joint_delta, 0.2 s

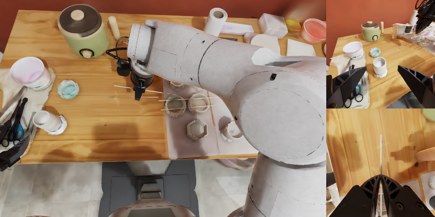R joints -136 94 122 -83 106 33 41, 430 36 143, 3 16 -99, 99 -16 0, 3. L joints 130 -63 -167 -129 -16 49 -83, 257 405 192, 75 -32 -58, -41 -91 -2, 90. Camera 146 1 721, 34 -7 -94, -3 -100 7

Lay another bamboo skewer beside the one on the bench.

R413573508605449459538497
